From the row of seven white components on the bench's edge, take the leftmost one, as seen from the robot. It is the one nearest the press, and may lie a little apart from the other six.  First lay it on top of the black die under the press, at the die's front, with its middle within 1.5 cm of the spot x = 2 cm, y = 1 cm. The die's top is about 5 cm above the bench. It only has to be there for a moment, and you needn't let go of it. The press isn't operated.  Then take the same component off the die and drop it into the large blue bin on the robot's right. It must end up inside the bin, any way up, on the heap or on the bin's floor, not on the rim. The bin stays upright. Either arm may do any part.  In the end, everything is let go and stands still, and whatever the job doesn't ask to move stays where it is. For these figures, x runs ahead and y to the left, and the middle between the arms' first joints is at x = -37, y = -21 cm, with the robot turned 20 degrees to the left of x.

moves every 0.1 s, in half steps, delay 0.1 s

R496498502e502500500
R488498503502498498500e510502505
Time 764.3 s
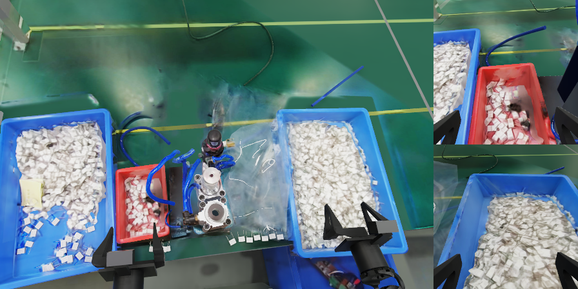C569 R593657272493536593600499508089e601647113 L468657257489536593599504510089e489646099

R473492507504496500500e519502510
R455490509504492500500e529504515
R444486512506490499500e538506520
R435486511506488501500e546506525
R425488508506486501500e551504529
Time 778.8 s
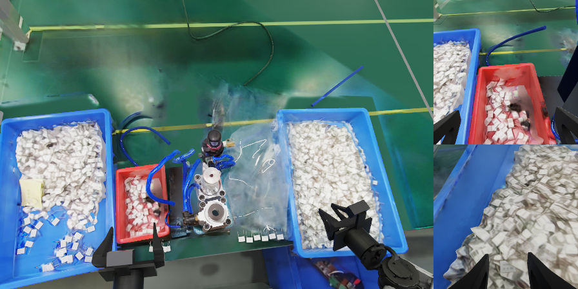C569 R590676272472563572593500536036e680614158 L468657257489536593599504510089e489646099

hold
R501464494504500502525
R501428488508500503525
R502400476512498503540
R507394471512498503530
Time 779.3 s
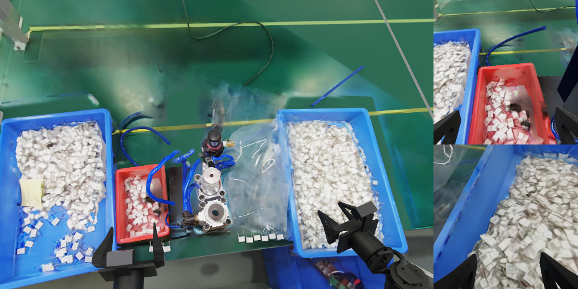C569 R589667271470559575593501537066e682611157 L468657257489536593599504510089e489646099

R505440474506498503517
R502488484
R503512492
R503508494
hold
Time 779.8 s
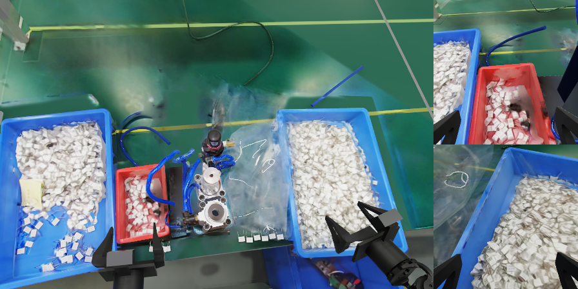C569 R590655268469555577593500538089e688602157 L468657257489536593599504510089e489646099

hold
hold
hold
hold
hold
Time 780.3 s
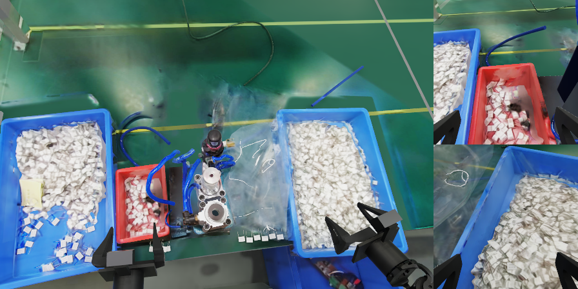C569 R590656267468555577593501537089e688602157 L468657257489536593599504510089e489646099

hold
hold
hold
hold
hold
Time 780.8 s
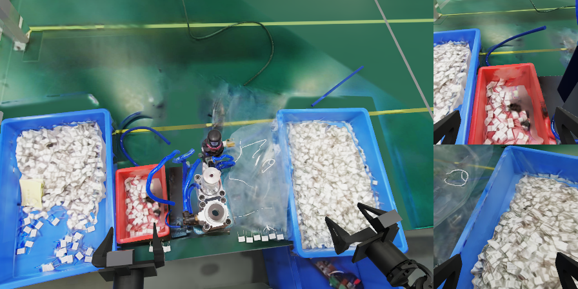C569 R590656267469555577593501537089e688602157 L468657257489536593599504510089e489646099

hold
hold
hold
hold
hold
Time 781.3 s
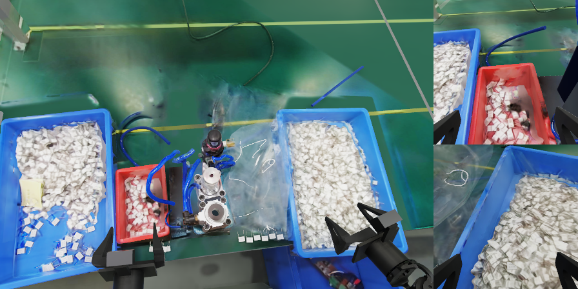C569 R590656267469555577593501537089e688602157 L468657257489536593599504510089e489646099

done
